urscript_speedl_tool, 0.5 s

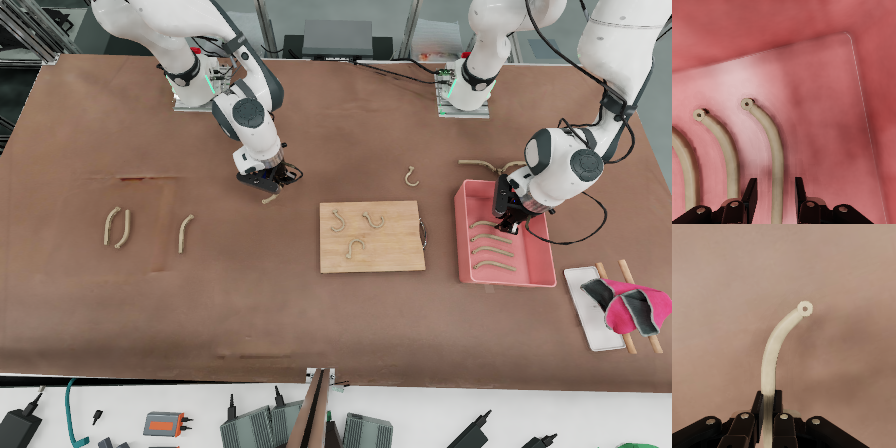R -179 869 435, 2 100 2, -94 2 34, 12. L 535 888 306, 0 100 0, 29 0 96, 35. Camera 932, 0 95 32, 100 0 0

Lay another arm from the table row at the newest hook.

speedl(in_tool([-0.075, -0.119, 0.000, -0.01, 0.00, -0.72]), a=5) # right
rq_move(255) # right
speedl(in_tool([0.000, -0.001, 0.001, 0.00, 0.00, 0.00]), a=5) # left
rq_move(153) # left
